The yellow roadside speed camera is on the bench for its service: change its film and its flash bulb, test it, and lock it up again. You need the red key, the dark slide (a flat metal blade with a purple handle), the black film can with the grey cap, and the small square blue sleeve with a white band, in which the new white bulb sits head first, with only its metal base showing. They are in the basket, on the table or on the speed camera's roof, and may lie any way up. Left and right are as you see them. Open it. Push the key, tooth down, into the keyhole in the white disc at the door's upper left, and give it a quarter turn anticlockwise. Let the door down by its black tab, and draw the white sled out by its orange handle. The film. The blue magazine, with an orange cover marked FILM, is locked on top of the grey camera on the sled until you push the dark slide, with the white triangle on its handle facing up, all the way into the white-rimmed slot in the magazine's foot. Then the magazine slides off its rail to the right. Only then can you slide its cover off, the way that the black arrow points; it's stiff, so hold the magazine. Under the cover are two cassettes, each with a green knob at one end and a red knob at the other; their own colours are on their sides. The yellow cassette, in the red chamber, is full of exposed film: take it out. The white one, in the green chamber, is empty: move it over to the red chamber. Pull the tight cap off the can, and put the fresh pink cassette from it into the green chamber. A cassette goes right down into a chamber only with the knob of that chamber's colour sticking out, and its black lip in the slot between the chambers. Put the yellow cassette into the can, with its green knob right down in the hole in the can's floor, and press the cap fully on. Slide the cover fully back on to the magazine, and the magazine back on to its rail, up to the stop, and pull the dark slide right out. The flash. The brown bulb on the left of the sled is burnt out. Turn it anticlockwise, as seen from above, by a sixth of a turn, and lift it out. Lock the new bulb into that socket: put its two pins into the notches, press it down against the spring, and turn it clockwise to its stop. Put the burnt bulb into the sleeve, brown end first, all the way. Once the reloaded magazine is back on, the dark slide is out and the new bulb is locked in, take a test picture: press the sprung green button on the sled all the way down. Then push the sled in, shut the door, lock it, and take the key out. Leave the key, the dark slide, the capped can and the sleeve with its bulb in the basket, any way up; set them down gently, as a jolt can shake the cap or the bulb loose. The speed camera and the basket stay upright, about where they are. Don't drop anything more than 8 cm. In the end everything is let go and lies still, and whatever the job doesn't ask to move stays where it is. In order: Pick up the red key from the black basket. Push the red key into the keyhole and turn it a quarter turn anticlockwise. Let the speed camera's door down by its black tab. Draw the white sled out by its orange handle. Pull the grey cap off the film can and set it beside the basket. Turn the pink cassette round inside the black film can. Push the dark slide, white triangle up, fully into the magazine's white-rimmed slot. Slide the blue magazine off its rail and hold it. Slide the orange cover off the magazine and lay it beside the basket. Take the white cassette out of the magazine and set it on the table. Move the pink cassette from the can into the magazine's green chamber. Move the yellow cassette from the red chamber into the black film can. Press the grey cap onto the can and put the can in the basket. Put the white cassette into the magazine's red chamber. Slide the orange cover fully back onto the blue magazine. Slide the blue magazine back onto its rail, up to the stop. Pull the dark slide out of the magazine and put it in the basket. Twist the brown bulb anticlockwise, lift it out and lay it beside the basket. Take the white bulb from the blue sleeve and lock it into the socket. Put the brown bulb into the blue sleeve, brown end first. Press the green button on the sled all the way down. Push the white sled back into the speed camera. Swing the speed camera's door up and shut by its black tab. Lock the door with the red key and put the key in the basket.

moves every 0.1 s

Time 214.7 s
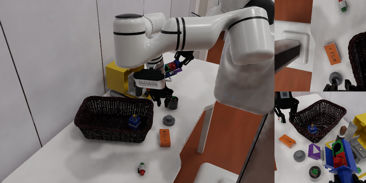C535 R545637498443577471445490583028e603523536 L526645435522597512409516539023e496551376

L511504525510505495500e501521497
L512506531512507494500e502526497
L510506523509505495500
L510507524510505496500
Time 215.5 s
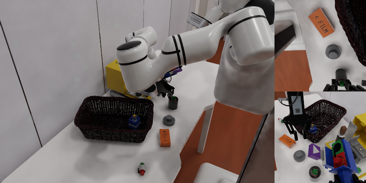C535 R545637498443577471445490583028e603523536 L532650457537586534420510560023e499567377

L510508524510504495500
L511508521508504495500
L509509523509505495500
L510509522509504495500
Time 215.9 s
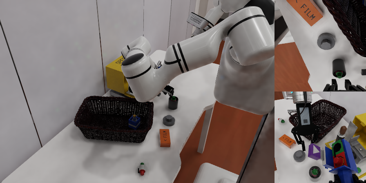C535 R545637498443577471445490583028e603523536 L535654465543580542425506566023e502575379

L508505513505502496500
L506504511504502497500
L505505511504502498500
L506505510503501498500
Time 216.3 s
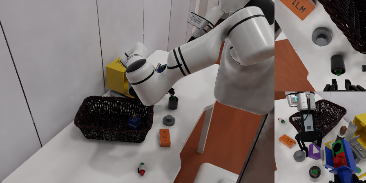C535 R545637498443577471445490583028e603523536 L537656470548575546428504569023e504581382

L505504509503501498500e508512505
L504503507503501498500e507511504
L505505504502502499500
L503503505
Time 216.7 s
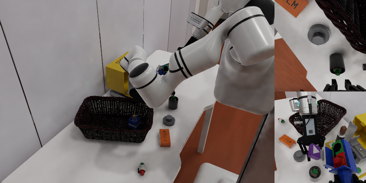C535 R545637498443577471445490583028e603523536 L538658473550573547430502571023e507585384

L503502506502501499500
L503501506503501499500
L503501504
L501500502
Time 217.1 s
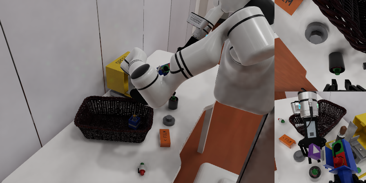C535 R545637498443577471445490583028e603523536 L539659475551571549430501572023e508586385

hold
hold
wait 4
L501502501
L502505501
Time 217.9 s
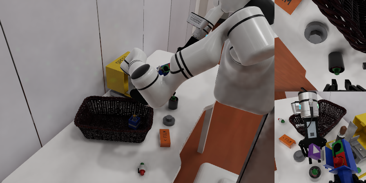C535 R545637498443577471445490583028e603523536 L539659476551571549430501572023e508586385

L503505501500501500500
L503506501
L503506501500502500500
L503505501
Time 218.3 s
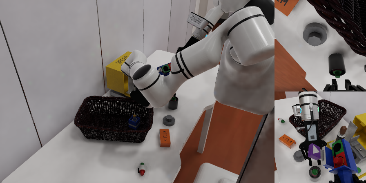C535 R545637498443577471445490583028e603523536 L540662476552571548431500573023e509587387

L503505501
L503506502
L503505502
L503505501
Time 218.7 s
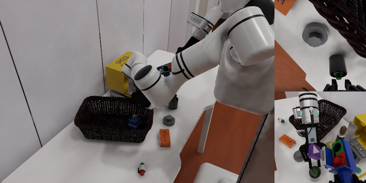C535 R545637498443577471445490583028e603523536 L541663477552570548432501573023e510588388

L502507501
L501506501
L502505501
L503505502
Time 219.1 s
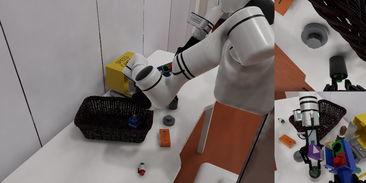C535 R545637498443577471445490583028e603523536 L542666477552570548431501573023e511589389

L503505502
L503504502
L502504502
L502504502
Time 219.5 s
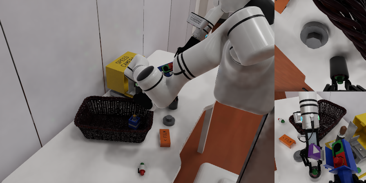C535 R545637498443577471445490583028e603523536 L543667478552570548431501573023e512590390

L501503501500501501478
L501502500500501501478
L500501500500501500489
L500501500500500500489
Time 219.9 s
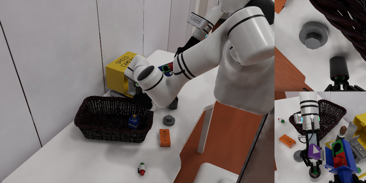C535 R545637498443577471445490583028e603523536 L543667479552570548432500573012e512590391

L500501499500500500489
hold
hold
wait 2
L499493499
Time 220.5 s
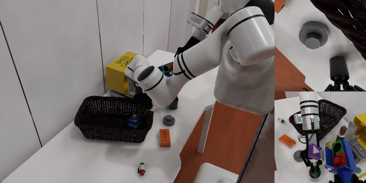C535 R545637498443577471445490583028e603523536 L543667478552570548432501573012e512590390

L500485499
L499470497500502502490
L497459493500505505490
L493454484501510509490
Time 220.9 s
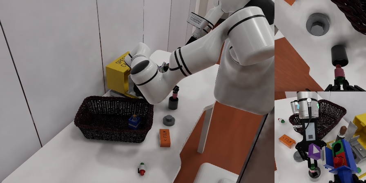C535 R545637498443577471445490583028e603523536 L544654476552572545436499577012e507583387

L491455477501514512490
L490459478500516514490
L491462481501516514490e488472501
L494465485501516512490e492476505
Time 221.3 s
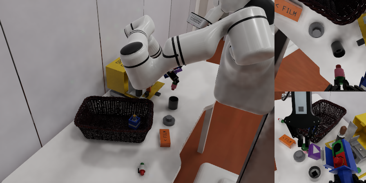C535 R545637498443577471445490583028e603523536 L541638467547581534456488589012e500570386

L495470486500516512490
L496471492502517511490
L497474495502518511490
L498479498501517511490
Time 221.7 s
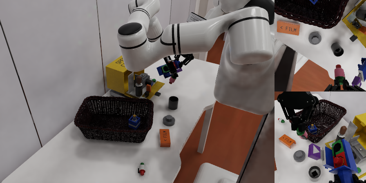C535 R545637498443577471445490583028e603523536 L539628463541588524481482597012e498560391

L498481501501518510490
L499485504501518509490
L500487507501517509490
L502491508501518509490
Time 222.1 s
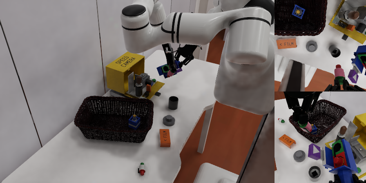C535 R545637498443577471445490583028e603523536 L537622465533593516508480598013e500553400

L502493509501518510490
L502495509501518510490
L502496509501518509490e512495525
L502499509501518509490e513497523
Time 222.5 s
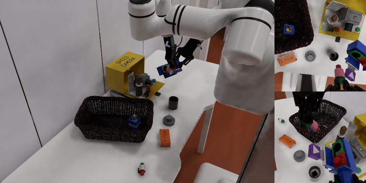C535 R545637498443577471445490583028e603523536 L537620468523597510536482592013e504549409

L503501509501518509490
L504501509501518510490
L504502509501518510490
L504503509502518509490
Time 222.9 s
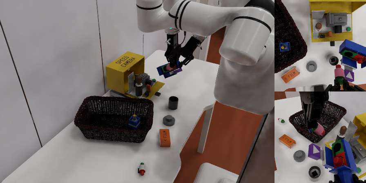C535 R545637498443577471445490583028e603523536 L537621471513599507557487581013e508546416

L503504509502518509490
L505506510502518510490
L506507510502518510490
L505504506501511505490
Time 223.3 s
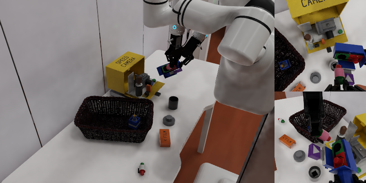C535 R545637498443577471445490583028e603523536 L538624474501600508577495563013e512545422

L503503505501505502490
L500504506501503501490
L501505506500504501490
L500505506500503502490
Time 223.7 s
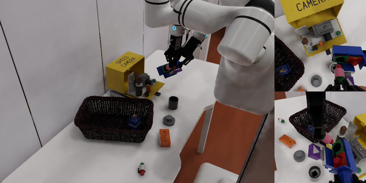C535 R545637498443577471445490583028e603523536 L537625476499600508581496559013e514546423

L501505506501503502490
L501504506501504501490
L502503504
L502501502
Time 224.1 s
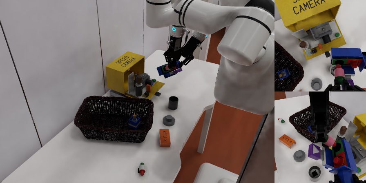C535 R545637498443577471445490583028e603523536 L537627478497600509583497556013e515547424

L502500501
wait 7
L500502502
L499503504498500500490
L499503504
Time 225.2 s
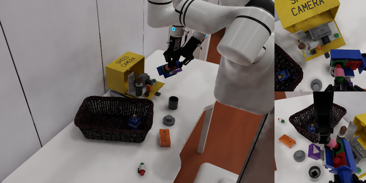C535 R545637498443577471445490583028e603523536 L537627479497600508583498556013e516547425

L500503503
L499504503498500500490
L499503503
L500502501
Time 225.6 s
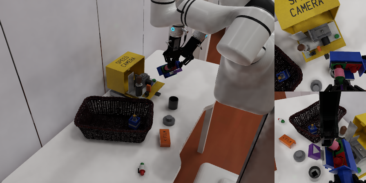C535 R545637498443577471445490583028e603523536 L536629481497600506583499556013e518547427

L499503501
L498503502
L498503502
L498502502
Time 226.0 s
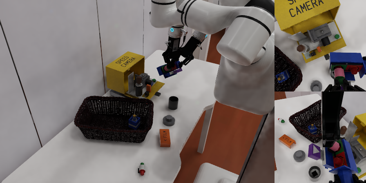C535 R545637498443577471445490583028e603523536 L536630481497600506583499556013e518548428

L498502502
L498502502
L498502502
L498503503
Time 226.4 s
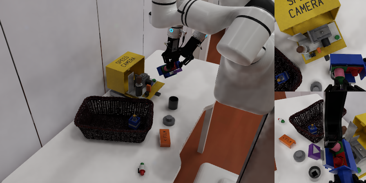C535 R545637498443577471445490583028e603523536 L535630482498600506583499556013e519548428

L497504504
L498503503
L498503503
L497504504
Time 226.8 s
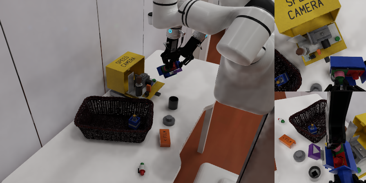C535 R545637498443577471445490583028e603523536 L534632484497600506583499556013e520549429

L497505504
L498505504
L497504504
L497504504
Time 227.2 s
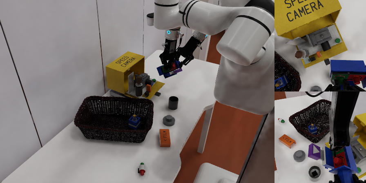C535 R545637498443577471445490583028e603523536 L533634485497600506583499556013e521550430

L499502502
hold
hold
hold
L499500500500500501514
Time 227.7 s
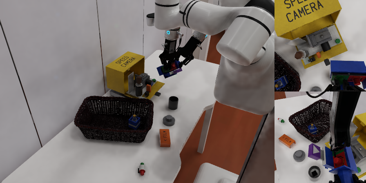C535 R545637499443577471445490583028e603523536 L533634486497600506583499556013e521550430

L499500500500500500511
L499500500500500500509
hold
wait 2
L502487497
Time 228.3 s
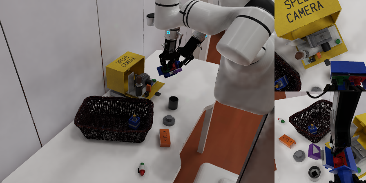C535 R545637498442576471445490583028e603523536 L533633485497600506583499556022e521549430

L504474494
L510467497501500500500
L515467499502500499500
L515483503
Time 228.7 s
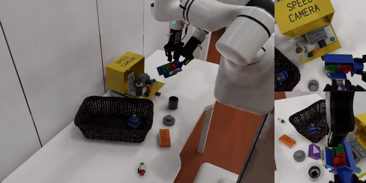C535 R545637498442576471445490583028e603523536 L538622485498600507583497556022e521544429

L508499505
L506506505
L505505504501501501500
L505504504
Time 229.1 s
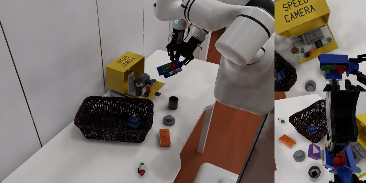C535 R545637498442576471445490583028e603523536 L541623486498600508583497555022e523544431

L505504504
L504504504
L504504503
L502503502
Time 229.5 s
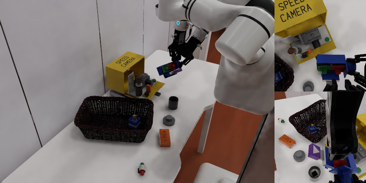C535 R545637498442576471445490583028e603523536 L542624488498600508583497555022e524545432

hold
hold
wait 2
L500502501
L500505502
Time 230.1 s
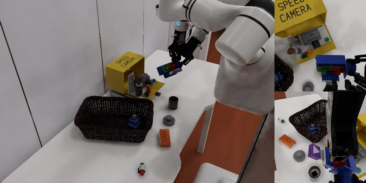C535 R545637498443577471445490583028e603523536 L542625488498600508583497555022e525545432

L499506502
L499506502
L499507502
L500506502499500501500
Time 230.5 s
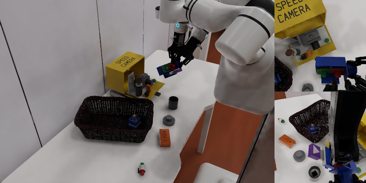C535 R545637498443577471445490583028e603523536 L542627489498600509583497555022e525546433

L499506502
L500506502
L499506502
L499506502
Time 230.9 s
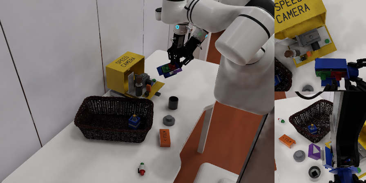C535 R545637498443577471445490583028e603523536 L542630490497600508583498555022e527547434

L499506502
L499506502
L499506502
L500506501
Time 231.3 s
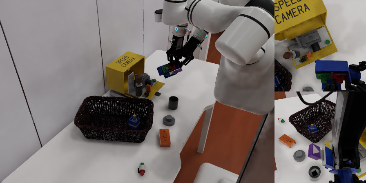C535 R545638498443577471445490583028e603523536 L541632491496600508583499555022e528549434

L501506501
L501506501
L501506501
L501506501
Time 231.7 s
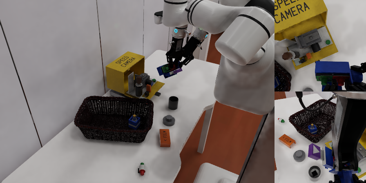C535 R545638498443577471445490583028e603523536 L541634491496600507583499555022e528550434

L501504500500500500478
L502502500500500500478
L500501500500500500489
L500501500500500500489
L500500500500500500489
hold
L500500500
hold
L500500500
L503496496
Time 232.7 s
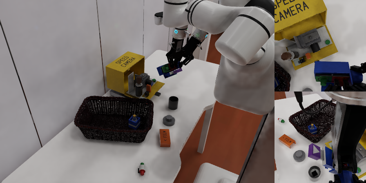C535 R545637498443577471445490583028e603523536 L541635491496600508583499555012e527550434

L505492492
L507486485500498498490
L509481481500496497490
L502481483500490494490
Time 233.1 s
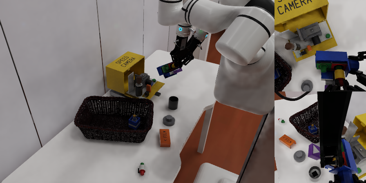C535 R545637498443576471445490583028e603523536 L545629485499600508581496559013e523548431

L493483487501485491490
L488486487501483490490
L490487487501483490490
L492489488501482490490
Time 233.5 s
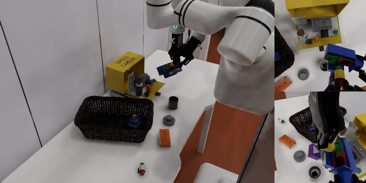C535 R545637498442576471445490583028e603523536 L542624480510599510563485576013e514547423

L492490488501483490490
L492492488500483490490
L492493489500482490490
L494496489501483490490e485514477
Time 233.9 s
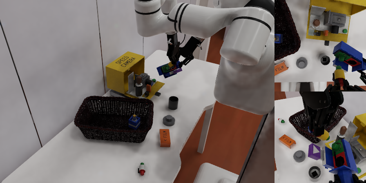C535 R545637498442576471445490583028e603523536 L539621476520597514543479588013e507549415

L494497489501483490490e486516476
L493501488499483490490
L494502490499483490490
L497504490500483490490
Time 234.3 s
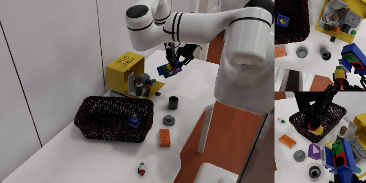C535 R545637498443576471445490583028e603523536 L538621472529593520516474595013e502555406

L497506490500483490490
L498509491499483489490
L498511492499483489490
L500513493499483489490
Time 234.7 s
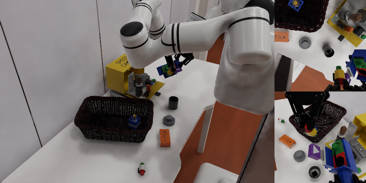C535 R545637498443576471445490583028e603523536 L537625468538588529485475596013e500563394

L500515494500483489490
L500517496500483489490
L500518498499483490490
L502519501499483490490
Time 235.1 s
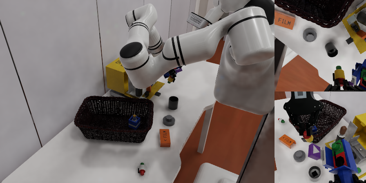C535 R545637498443576471445490583028e603523536 L538632468543582538459480589013e501572384

L503519503500483490490e512529481
L504521505500483490490e514531482
L506521508500483490490
L507522510500483490490
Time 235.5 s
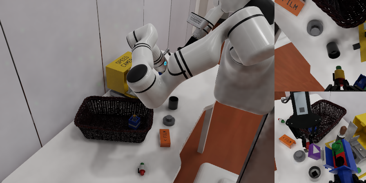C535 R545637498443576471445490583028e603523536 L539641470543576549436488576013e506583378

L507523512500483491490
L507522514500484492490
L506518514500487493490
L505515511500490494490
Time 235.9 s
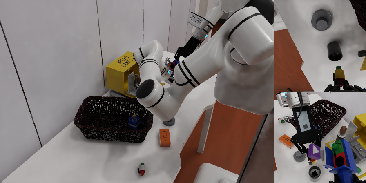C535 R545637498443576471445490583028e603523536 L541649475540572557420496560013e512591376

L503509506500494497490
L502508504500496498490
L501508504500497499490
L502509502500497499490
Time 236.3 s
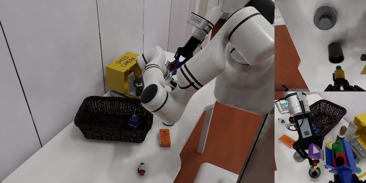C535 R545637498443576471445490583028e603523536 L542653477538571559417498556013e514594375

L501507503
L500507502500498498490
L500506502
L502506502499498499490
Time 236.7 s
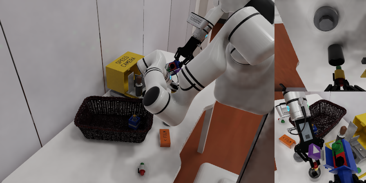C535 R545637498443576471445490583028e603523536 L542656478537571560415499553013e516596376

L502505502499498499490
L500503501
hold
hold
